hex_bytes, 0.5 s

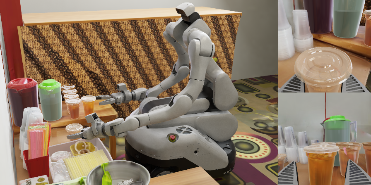R -269 759 1924, -86 -5 -51, -51 0 86, 100. L -361 835 1610, -78 37 50, 53 0 85, 79. Base. Camera 908, 0 34 94, 100 0 0

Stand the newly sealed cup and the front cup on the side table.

7B280896F7F68177F851A8058027FF8008008005BC800800800
